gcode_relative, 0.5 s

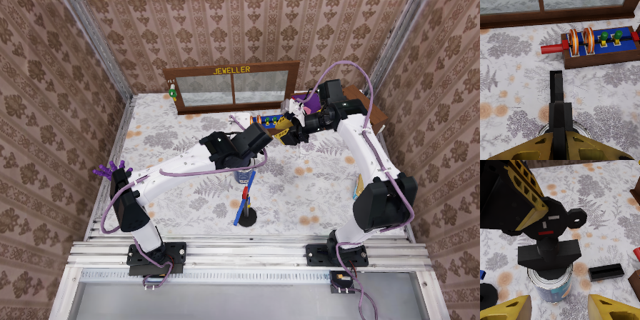R 317 -108 284, 10 86 -49, 99 -12 -1, 33. L 306 11 257, 76 0 -65, 0 -100 0, 6. Camera -172 -22 947, 50 4 -86, 2 -100 -4

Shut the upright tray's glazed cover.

T1 G91 G1 X0.0 Y0.0 Z0.0 A0.0 B0.0 C0.0 S33.8
T2 G91 G1 X-0.2 Y0.0 Z7.8 A0.1 B-0.2 C-12.7 S0.0
